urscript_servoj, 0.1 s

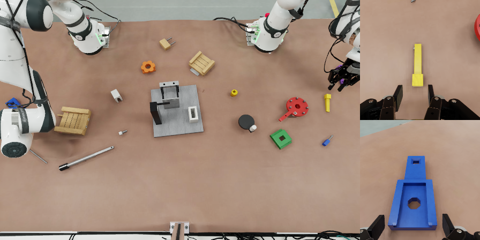R joints 11 50 -25 -96 -22 110 138, 505 -772 32, -54 -55 -64, -72 69 0, 89. L joints -127 -6 165 -153 -72 163 120, 342 800 63, 41 -8 -91, -20 -98 0, 44. Camera 827 30 932, -34 -2 -94, 0 100 -2
servoj([0.1930, 0.8643, -0.4287, -1.6708, -0.3872, 1.9201, 2.4027]) # right
rq_move(1) # right
servoj([-2.2119, -0.1043, 2.8867, -2.6640, -1.2615, 2.8389, 2.1003]) # left
rq_move(128) # left

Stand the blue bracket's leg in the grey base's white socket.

servoj([0.1853, 0.8768, -0.4327, -1.6757, -0.3919, 1.9404, 2.4085]) # right
rq_move(0) # right
rq_move(129) # left
